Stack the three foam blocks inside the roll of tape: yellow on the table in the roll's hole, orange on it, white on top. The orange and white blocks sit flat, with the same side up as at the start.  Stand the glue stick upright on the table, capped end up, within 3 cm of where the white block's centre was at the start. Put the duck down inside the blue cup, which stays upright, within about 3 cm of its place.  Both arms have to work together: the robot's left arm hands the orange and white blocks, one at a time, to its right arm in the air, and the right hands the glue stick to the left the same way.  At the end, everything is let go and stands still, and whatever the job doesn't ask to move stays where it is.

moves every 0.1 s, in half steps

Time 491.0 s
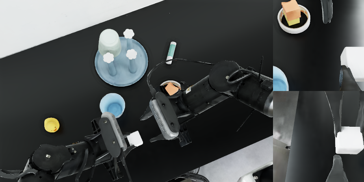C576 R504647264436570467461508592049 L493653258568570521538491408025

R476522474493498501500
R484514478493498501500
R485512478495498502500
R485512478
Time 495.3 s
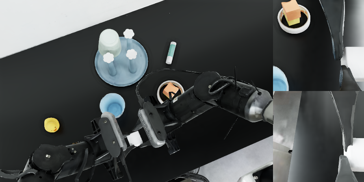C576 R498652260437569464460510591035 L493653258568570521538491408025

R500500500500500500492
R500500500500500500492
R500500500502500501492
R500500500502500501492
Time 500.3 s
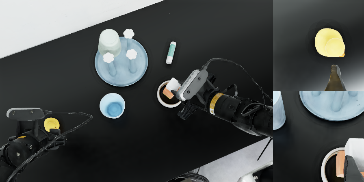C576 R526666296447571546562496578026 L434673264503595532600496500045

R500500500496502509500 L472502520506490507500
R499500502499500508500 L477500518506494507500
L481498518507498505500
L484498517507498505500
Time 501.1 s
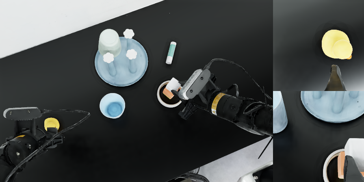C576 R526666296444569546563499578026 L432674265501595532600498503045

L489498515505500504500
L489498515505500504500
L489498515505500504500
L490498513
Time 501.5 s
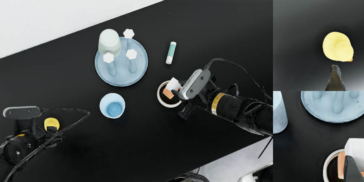C576 R526666296444569546563499578026 L431674266500594533600498503045

L492498509
L496500505
hold
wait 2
R499512502 L495514507500498500500
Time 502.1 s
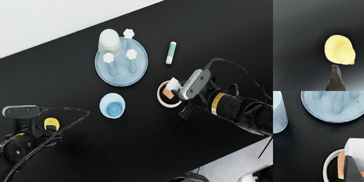C576 R526666296444569546563499578026 L431674266500594534600499503045

R499524502 L495528511500496500500
R499534502 L496542514502494501500
R500534504 L498544514502494501500
R500528504 L499538513
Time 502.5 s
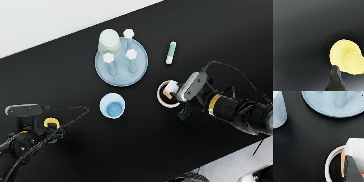C576 R526672296444569545562500578026 L429680268498594534600500507045

R500518504 L501528507
R501508503 L504522506
R503502503 L506518507
L505518509
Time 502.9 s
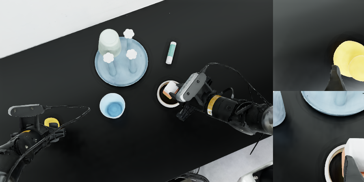C576 R526673296443569545562500578026 L429684269498594534600500508045

L507516509
L507516509
L507516509
L506512507
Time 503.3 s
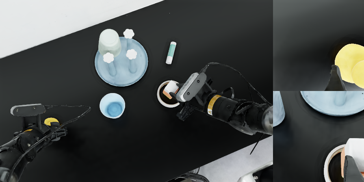C576 R526673296444569545562500578026 L429687270498594534600500508045

L507506505
L507502503
L507500503
L507500503
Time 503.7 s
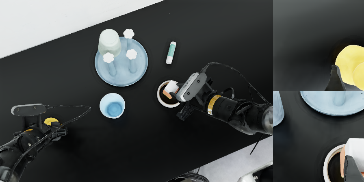C576 R526673297444569545562499578026 L429688270498594534600500508045

L507500503
L507500503
L507500503
L507500503
L508500501
L506498502
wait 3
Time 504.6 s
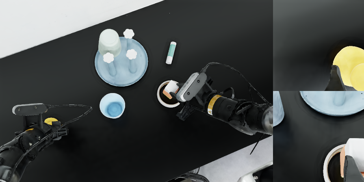C576 R526673297444569545562499578026 L429688270498594534600500507045

R500500500500500500524 L503500499500498500495
R500500500500500500525 L503500499500498500495
R500500500500500500515 L501500498500500500492
L500500500500500500492
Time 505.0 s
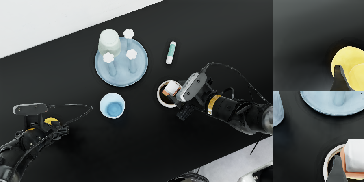C576 R526673297444569546562499578049 L430688270498594534600499508037

L498500499500500500492
L498500499500500500492
L498500499500500500492
L499500497500500500492
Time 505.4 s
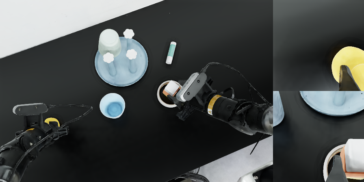C576 R526673297444569546562499578049 L430688270498594534600499508025

L498500499500500500492
L498500499500500500492
L499500497500500500492
L499500497500498500492
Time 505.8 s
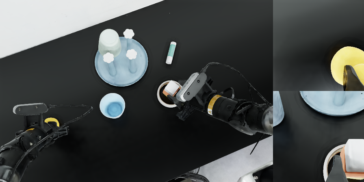C576 R526673297444569546562499578049 L430688271498594534600499507018

L499500497500498500495
L498500499500498500495
R505480493 L499486497500500500506
R511462485497498501500 L500474496
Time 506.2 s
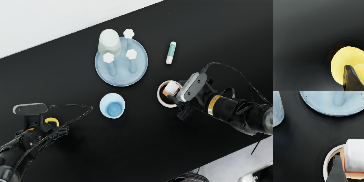C576 R526672296444569546563499578049 L430687271498594535600499507018

R514450497491508501500 L502454494
R516450513484516497500 L508440492
R507468540481528494500 L523438501496502498500
R496480564480538491500 L538440512495504496500
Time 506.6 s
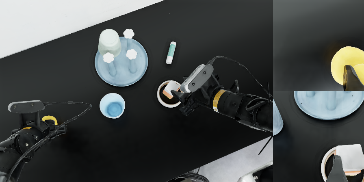C576 R528665299449573545570505571049 L432679272499594535600499507018

R493494571480542491500 L556450522493504495500
R492506569480544491500 L565456526493504495500
R493516562478544491500 L571460526493504497500
R494520560479544489500 L572464525493504497500
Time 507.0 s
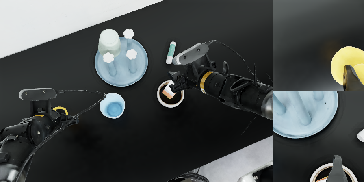C576 R527667311464580548586509550049 L442672278502594533600496504018

R494520559480546491495 L574466521493502497500
R496520555480548491495 L573468516490502498500
R498520551484548491494 L575470513490502498500
R500520550489550491500 L574470510491500501500
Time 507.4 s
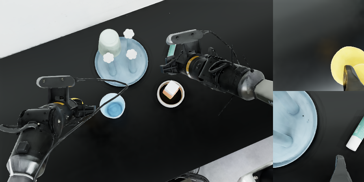C576 R527671320480586547596509525043 L455666282504595531600495502018

R502520546493550491500 L574470506491500501500
R504518547497548488500 L572468505490498502500
R502508531499532491500 L545480497492498503500
R503504528501530492495 L541484496492498503500
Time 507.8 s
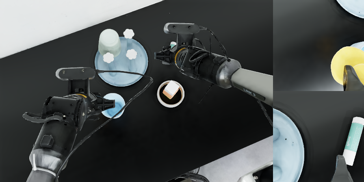C576 R527674327495588547600506501041 L467661284505596529600495501018

R502502525503528493495 L537488494492498503500
R502502525503530493500 L537486494492496503500
R504498517503522493500 L528490495494498504500
R503498514503518493500 L523500492494498504500
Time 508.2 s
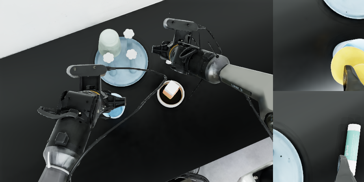C576 R527676330503588547599504487038 L473658285504596527600496501018

R501496513505516493500 L517508492491498505500
R501496513504516495500 L517512492491496505500
R502494512504514495500 L514512493491496505500
R502494512504512495500 L512510492492498503500
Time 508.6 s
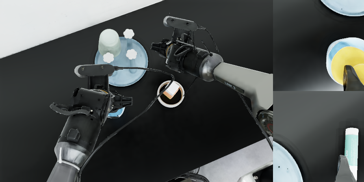C576 R527677332508588548598503479038 L477660285503597525600497502018

R502492510504510495500 L509508493492498503500
R501492509504510495500 L509508493494498504500
R501492509503510493500 L509506493494498504500
R499492506502508494500 L505504493494498504500
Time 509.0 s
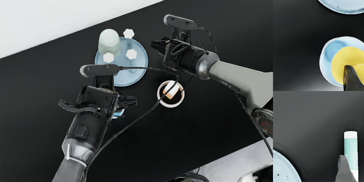C576 R527678333511587547596502474038 L480661285502597523600497502018

R500490504502504494500 L499502493496498505500
R499490502 L494502493
R499490502 L492502494
R499492502 L494502493
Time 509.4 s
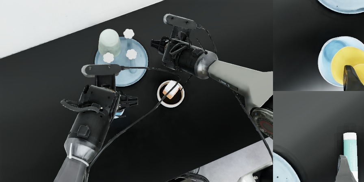C576 R528678334512587547596501473038 L480661285501597522600498503018

R499492502 L494502493
R497490501 L494502493
R497490501 L494502493
R497490501 L494502493
R499490502 L494502493
R497490501 L495500496
R497490501 L497500497
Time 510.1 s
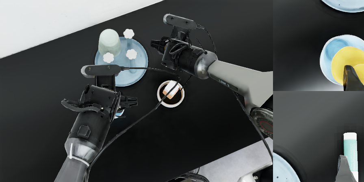C576 R527678334512587547596501473038 L479661284500598522600499503018

R499490502
R499490502
R500490500
R499506506 L498516499494500499500
R501520513 L497532501489500500500
R502538520 L499550502485500500500
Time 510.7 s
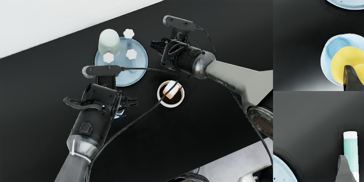C576 R528681334513588546596500473038 L479664284499598518600500503018

R502546527 L499560502483500499500
R500528524507500499500 L499544502487500499500
R502524525507500499500 L499538502488500497500
R502520525506500501500 L498534504488500497500
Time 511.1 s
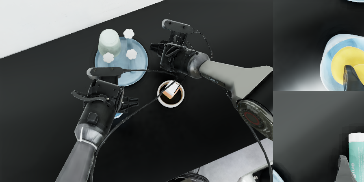C576 R528688336514587547596499473038 L480672284499599511600501503018

R502522525 L498534504488500497500
R502512520 L497524501491500496500
R500500515 L498520499493500497500
R499490513 L497516501494500498500
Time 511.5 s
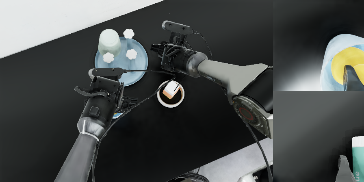C576 R529692337513587547596500473038 L480677284499600506600500503018

R499488513 L499516502494500498500
R499488513 L497518501494500498500
R499488513 L498516499493500497500
R500488511 L498516499493500497500
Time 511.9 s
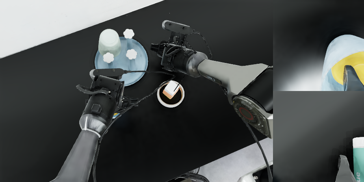C576 R529692337513587547596500473038 L480680284499600503600501503018

R500488511 L497514501495500496500
R500490511 L497508501
R500490511
R500488511
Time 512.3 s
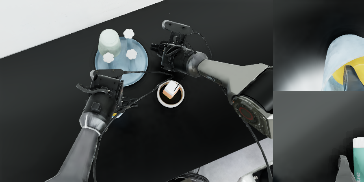C576 R528692337513587547596500473038 L479681284500600501600500503018

R500488511
R500488511
R500488511
R500488511
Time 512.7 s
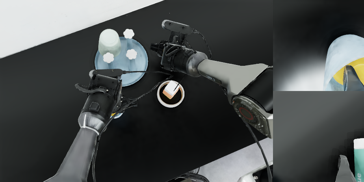C576 R528691338513587548596501473038 L479681284501600501600499503018

R499490508
R500494504
R502496501
hold
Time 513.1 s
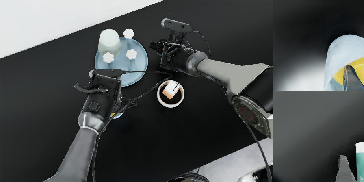C576 R528691339512587549596501473038 L479681284501600501600499503018

hold
R503498499501500498495 L502500501500500500514
R503498499501500498495 L500500500500500500510
R503498499501500498492
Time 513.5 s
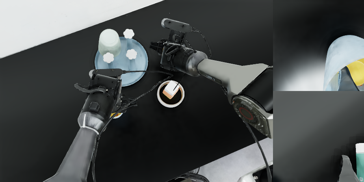C576 R528691339512586549596501474033 L479681284501600501600499503028

R503500499499500497492
R501500498498502499492
R501500498498502499492
R503500497498502499492
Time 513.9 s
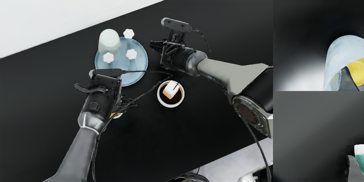C576 R527690339512586549596502473021 L479681284501600501600499503028

R504502495499502497492
R504502495499502497492
R504502495499502497492
R504502495499500497495
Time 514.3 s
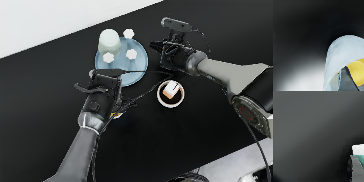C576 R528690339512586549596501473018 L479681284501600501600499503028

R504502495499500497495
R503482493499500497506 L500478500506500501500
R503462488 L501456503514500502500
R499432471495504502500 L501426503525500502500
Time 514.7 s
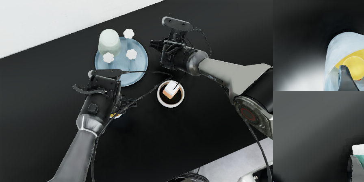C576 R528687339513586549596501473018 L479678283501600503600499503028

R496412453491506505500 L499404506536500502500
R493416436486506512500 L498416504537504505500
R488430423483506514500 L499438502535508504500
R486444416482506516500 L498458499531512505500
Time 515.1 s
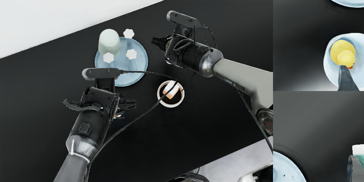C576 R527674332509589544595507468018 L478666283500598521600500500028

R488450412480506515500 L500472496528514506500
R486452411479504517500 L501478494528516506500
R484452410479504519500 L502480494528518506500
R487468434484502513500 L505484498521514502500
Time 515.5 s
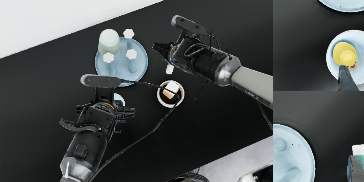C576 R525665320501593536592513464018 L477663281500594533600502493028

R486472431484500513500 L506484496521516502500
R486472422480500515500 L508484491523518503500
R484466410479500519500 L510484487524522504500
R486474431483500514500 L509486493520518504500
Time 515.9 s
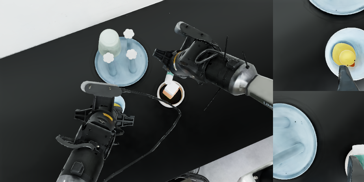C576 R523660309493596528590518461018 L478662279502591542599504486028

R483478429481498514500 L510486491521520502500
R480482420476498516500 L513484486523522501500
R477480412474498519500 L512484481525524502500
R471484405470498520500 L516482478528526501500
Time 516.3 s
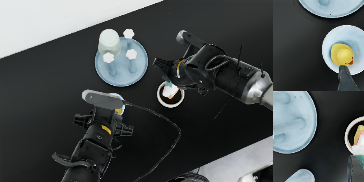C576 R521657299485597517588521458018 L478661276506586551597507477028

R467488401467496521500 L517482477529528499500
R471492416471496518500 L517484481525524498500
R466496413466496518500 L517484477528526497500
R460498411463496519500 L516482474530528496500
